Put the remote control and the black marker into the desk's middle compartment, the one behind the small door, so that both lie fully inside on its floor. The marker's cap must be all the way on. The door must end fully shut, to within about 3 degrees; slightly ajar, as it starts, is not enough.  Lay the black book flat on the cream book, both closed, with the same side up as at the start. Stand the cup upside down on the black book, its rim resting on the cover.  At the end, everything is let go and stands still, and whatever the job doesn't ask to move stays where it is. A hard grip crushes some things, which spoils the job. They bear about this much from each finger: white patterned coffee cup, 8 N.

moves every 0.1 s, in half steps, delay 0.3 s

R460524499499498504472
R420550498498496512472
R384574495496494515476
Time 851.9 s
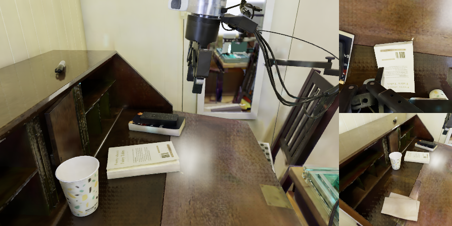C524 R513550396489599501508502400088e622447347

R364590497496492515486
R357594504496490515495
R352590510498490516500
R349588513498490516500
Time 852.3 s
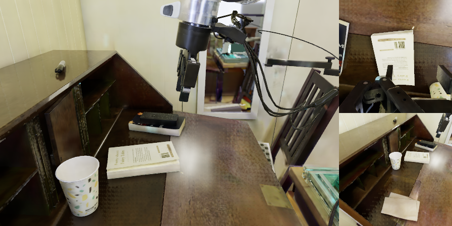C524 R502557393481598499510501400060e613448348

R349586513498490516500
R348584512499490517500
R347582509499490517500
R359576508499492514500
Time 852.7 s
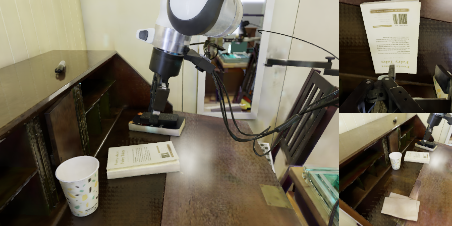C524 R483570393473596495514499401060e593452350

R371572508499492514500
R389558512498494512500
R403548513498494512500
R424534512498496512500
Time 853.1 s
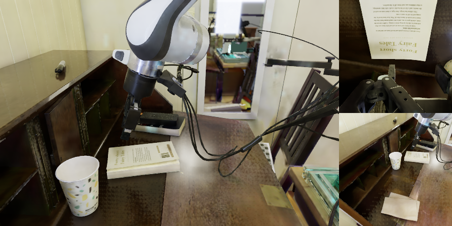C524 R464582392466594494517500402060e575460351

R439522510498496509500
R457512509499498507500
R471504508498498506500
R478500505
